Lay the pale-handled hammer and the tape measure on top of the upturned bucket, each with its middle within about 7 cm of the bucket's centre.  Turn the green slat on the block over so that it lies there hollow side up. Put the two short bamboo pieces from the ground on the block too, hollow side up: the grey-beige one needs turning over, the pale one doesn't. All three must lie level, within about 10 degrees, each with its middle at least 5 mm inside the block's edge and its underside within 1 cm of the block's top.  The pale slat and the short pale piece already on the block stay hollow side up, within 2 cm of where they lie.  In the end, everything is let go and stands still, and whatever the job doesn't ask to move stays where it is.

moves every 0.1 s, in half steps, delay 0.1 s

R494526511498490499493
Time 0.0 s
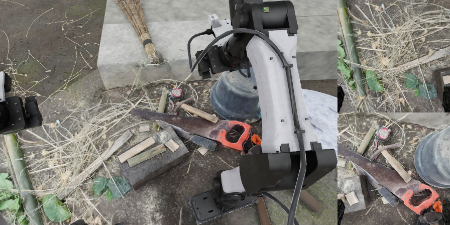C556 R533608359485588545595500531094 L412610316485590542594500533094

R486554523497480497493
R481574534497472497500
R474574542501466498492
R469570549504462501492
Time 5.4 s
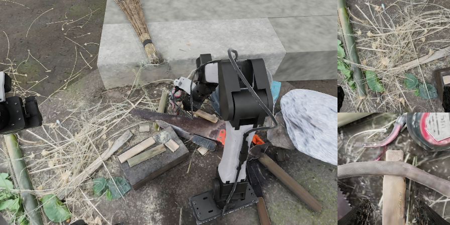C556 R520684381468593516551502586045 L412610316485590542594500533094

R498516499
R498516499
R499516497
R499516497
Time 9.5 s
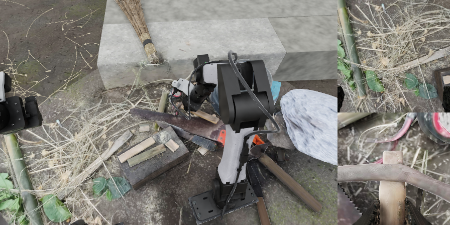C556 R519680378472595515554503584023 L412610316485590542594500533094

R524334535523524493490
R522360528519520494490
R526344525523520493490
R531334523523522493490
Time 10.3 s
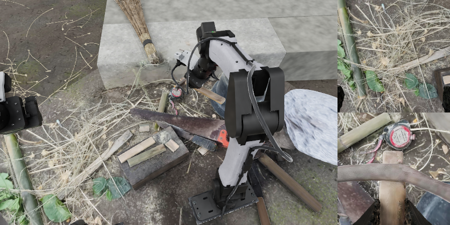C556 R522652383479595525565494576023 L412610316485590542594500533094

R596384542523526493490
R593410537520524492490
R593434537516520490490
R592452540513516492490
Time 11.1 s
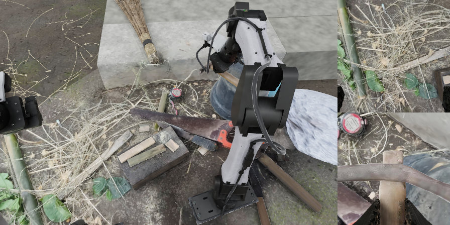C556 R545642391487594530577490562023 L412610316485590542594500533094

R594452554520512492490
R584454546520510492490
R583456542518510491490
R581454543518510491490
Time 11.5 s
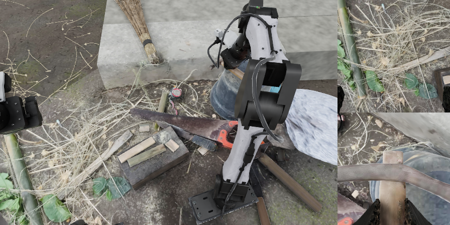C556 R556642396490594532580488558023 L412610316485590542594500533094

R595452552520512492490
R581452541520510492490
R584458538518512491490
R582458539516512490490
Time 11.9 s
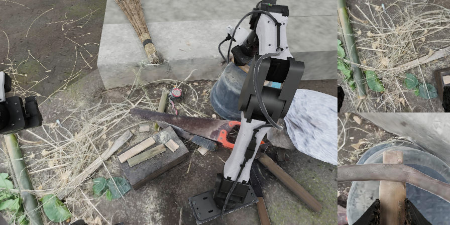C556 R566642401493594534583487554023 L412610316485590542594500533094

R583458544518512491490
R577472535518510491490
R566486523515508492490
R546478521515504492490
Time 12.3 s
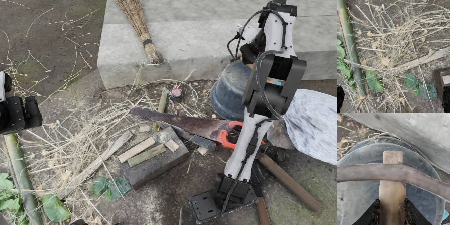C556 R574644404495594534585486550023 L412610316485590542594500533094

R534486524518502491490
R528494524518502491490
R528496524518502491490
R528484524520502492490
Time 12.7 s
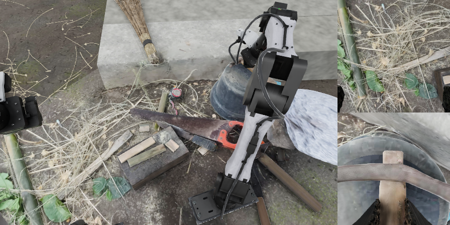C556 R576649404495594532585487550023 L412610316485590542594500533094

R527478526521502492490
R525482519519504494490
R523484514514504494490
R522486511513504494490
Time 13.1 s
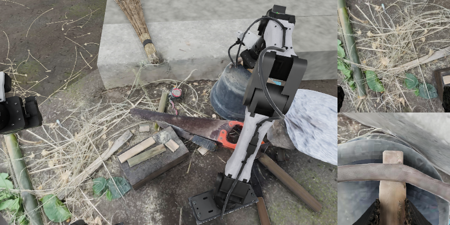C556 R577651406496593536585484550024 L412610316485590542594500533094

R522488509512504495490
R522490509512504495490
R521492507510504495490
R521494507509504497490
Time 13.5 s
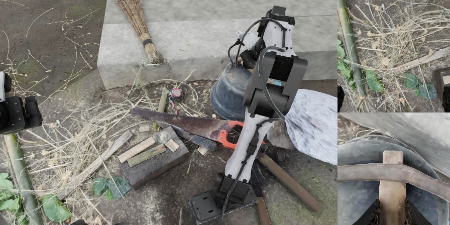C556 R577651407497593537585483550024 L412610316485590542594500533094

R521492507508504496490
R521492507508504496490
R521492507508504496490
R521492507508504496490
R521492507508504496490
R521492507508504496490
R522492505508504496490
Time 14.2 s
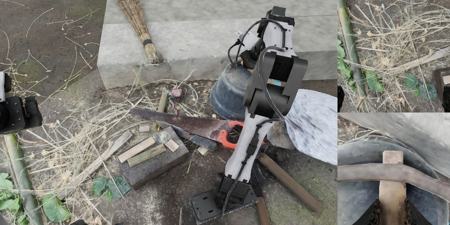C556 R577651407497592538585482550024 L412610316485590542594500533094

R520492504505504497490
R518490502505504497490
R516490501
R516490501
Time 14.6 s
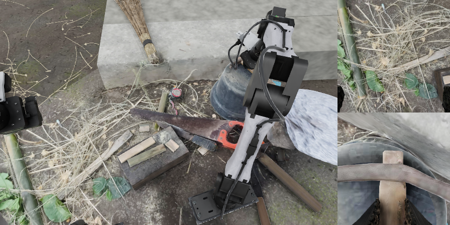C556 R577651407497592540585481550024 L412610316485590542594500533094

R516490501
R516490501
R516490501
R516490501
R516490501
R516490501
R515490501
R513490500
R511490499
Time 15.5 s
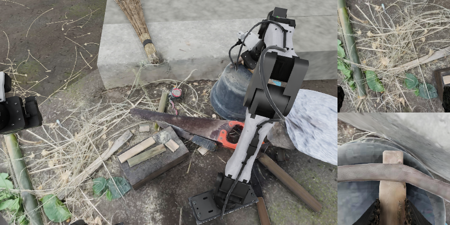C556 R578652408497591540585481549024 L412610316485590542594500533094

R511490499
R511490499
R511490499
R509490499
R509490499
R507490498
R506490500
R506490500
R506490500
R506490500
R506490500
R504490499
R502490501
R497490501
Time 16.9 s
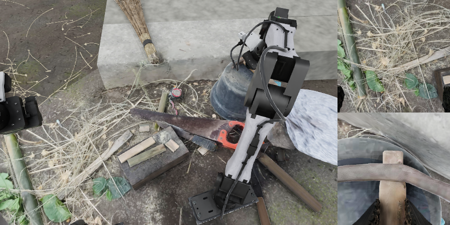C556 R580652407499592540585480548023 L412610316485590542594500533094

R496490501
R496490501
R496490501502500501522
R496490501502500501522
R496490501502500501519
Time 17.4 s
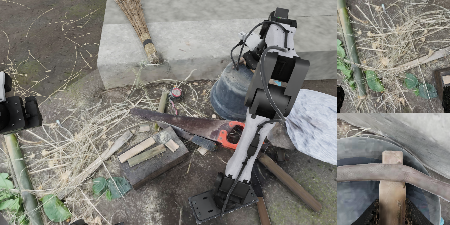C556 R580652407499592540585480548034 L412610316485590542594500533094

R491490501
R489490503
R489490503
R489492503
R489490503
R489492503
R489492503
R489492503
R489492503
R489492503
R491492503
R493492502
R493492502
R493492502
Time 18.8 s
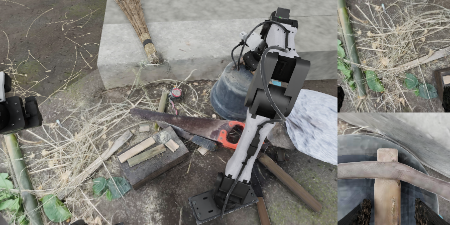C556 R581652407500592540586479547044 L412610316485590542594500533094

R493492502
R493492502
R494492500
R494492500
R496492501
R496492501
R496494501
R496494501
R496494501
R496494501
R496494501
R496492501
R496494501
R496494501
R497474501
R498454499
R498436499504510506500
R497436495505522510500
R488438486503534516505
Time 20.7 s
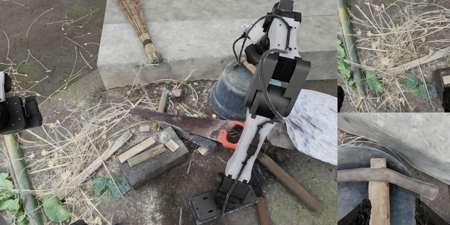C556 R581644409501589545587477544044 L412610316485590542594500533094

R480430483507540517505
R454446479508538515505
R433470474506536513500
R419498470505534512500
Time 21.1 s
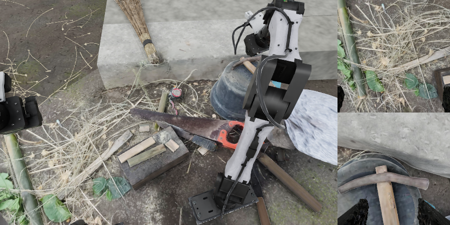C556 R576633408502587549594481529050 L412610316485590542594500533094

R449516483502528507500
R458520493504528506500
R459520497507532504500
R445518488507534504500
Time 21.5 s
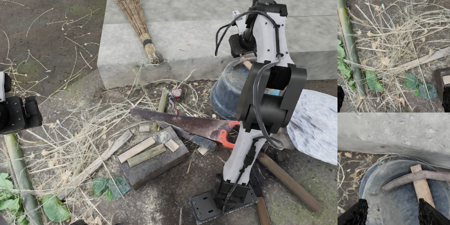C556 R563633404502587550597487519050 L412610316485590542594500533094

R453508495510528501500
R454504498512530502506
R455508496512534502506
R444514490510536503500
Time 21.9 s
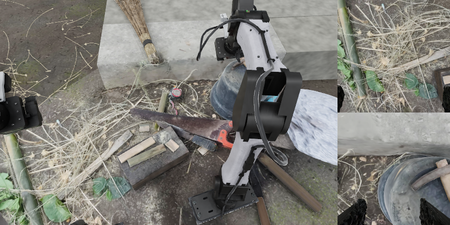C556 R551634401504585552599490508054 L412610316485590542594500533094

R458512495508528501500
R459512495510532501500
R458514493512534502500
R447518489511538504500
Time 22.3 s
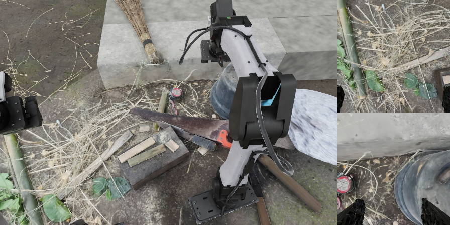C556 R540635399507584554600493497056 L412610316485590542594500533094

R460514493510530501500
R465520497510534501507
R466530495512536502507
R457540490512538502500
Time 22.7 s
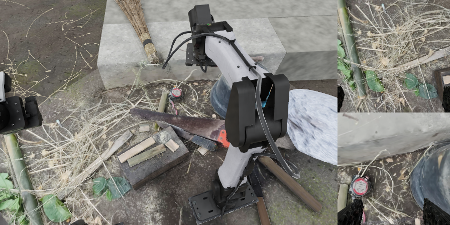C556 R529637396511582556599497486060 L412610316485590542594500533094

R447552489512538502508
R454556493514540502508
R461566498514542502505
R482560503511536499500
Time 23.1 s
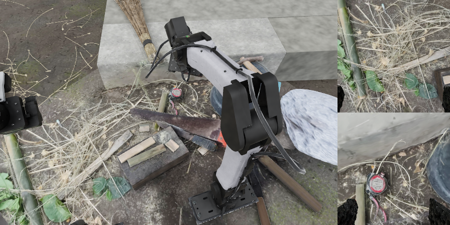C556 R517641393514580558597502474070 L412610316485590542594500533094

R484572505509534499508
R480584504507536498508
R466600500505536497505
R475588498504530495500
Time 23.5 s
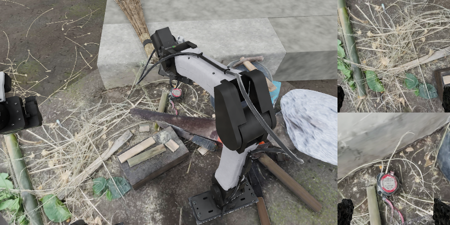C556 R509647392518578560592508462077 L412610316485590542594500533094

R480588498506532496508
R482586498508536496508
R472596497509536497500
R480608502506532494500
